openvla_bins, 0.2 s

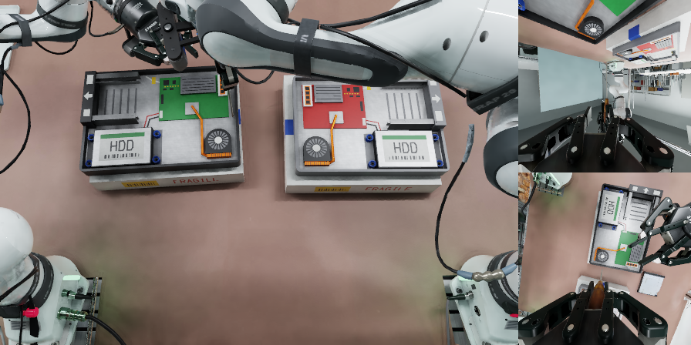R -64 -188 814, 2 36 93, -28 -90 35, 24. L -154 -241 861, 72 66 -19, 69 -68 24, 40. Camera 1042, 0 -35 -94

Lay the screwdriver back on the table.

128 128 128 127 149 182 0 119 121 128 128 128 128 114
